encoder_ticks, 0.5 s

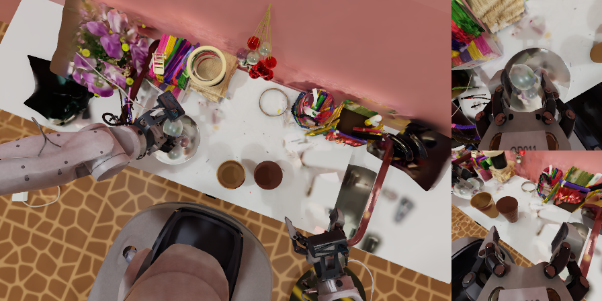R joints -130 -81 101 -122 -83 -38 16, 329 -165 137, 76 53 -37, 57 -82 0, 109. L joints 58 -32 -11 -101 28 15 -22, 393 228 53, 50 -29 -81, -50 -86 0, 63. Camera 313 41 855, 10 4 -99, 39 -92 0
567,1131,3192,657,1104,1617,2233,109,2706,1682,1924,897,2368,2220,1799,63

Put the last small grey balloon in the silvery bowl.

567,1131,3192,657,1104,1617,2233,110,2690,1765,1906,787,2343,2238,1759,96
